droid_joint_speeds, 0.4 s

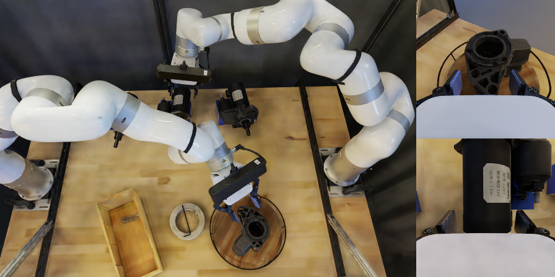R joints 138 -44 -173 102 20 65 -131, 296 16 96, -36 16 -92, 9 99 14, 81. L joints 17 48 -28 94 -60 32 112, -154 -179 107, -71 -41 -57, -50 86 0, 73. Camera -324 -67 998, 43 -1 -90, -4 -100 -1

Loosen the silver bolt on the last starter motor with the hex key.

[-0.03, 0.04, 0.00, 0.07, -0.01, 0.11, 0.01, 0.13, 0.08, -0.11, 0.00, -0.10, -0.01, 0.06, 0.00, 0.16]
